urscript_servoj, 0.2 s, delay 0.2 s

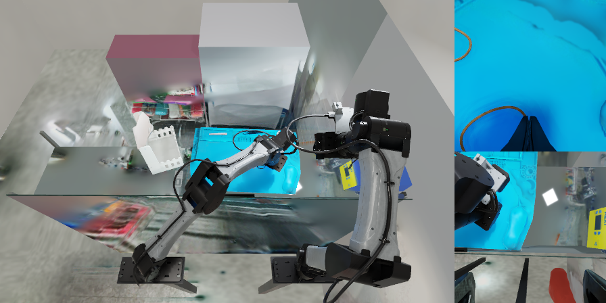R joints -12 78 100 -85 -7 -12, 275 -289 306, 46 2 -89, 3 -100 -1, 80. L joints -49 147 129 -48 -7 -14, 398 -185 17, 35 -22 -91, -56 -83 -1, 2. Camera -104 0 886, 54 0 -84, 0 -100 0
servoj([-0.2104, 1.3558, 1.7456, -1.4897, -0.1175, -0.2147]) # right
rq_move(48) # right
servoj([-0.8630, 2.5689, 2.2545, -0.8461, -0.1199, -0.2371]) # left
rq_move(250) # left

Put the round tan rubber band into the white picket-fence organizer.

servoj([-0.7727, 2.3900, 2.2259, -1.0297, -0.0559, -0.0396]) # left
rq_move(255) # left
